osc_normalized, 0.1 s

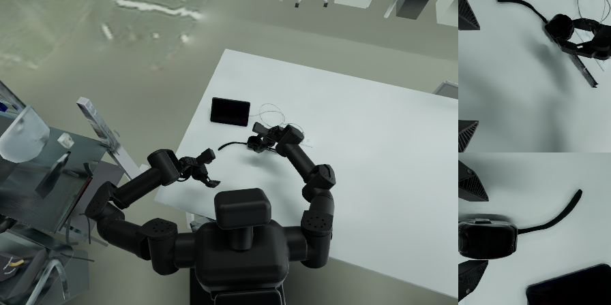R 642 -144 61, 30 41 -86, 93 -34 16, 77. L 398 77 199, 22 -58 -78, -94 -34 -2, 108. Camera -154 34 1383, 49 -1 -87, -4 -100 0

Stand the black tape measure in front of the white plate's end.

[-0.038, -0.036, 0.071, 0.000, 0.000, 0.000, -0.45, 0.000, 0.000, 0.000, 0.000, 0.000, 0.000, -1.00]
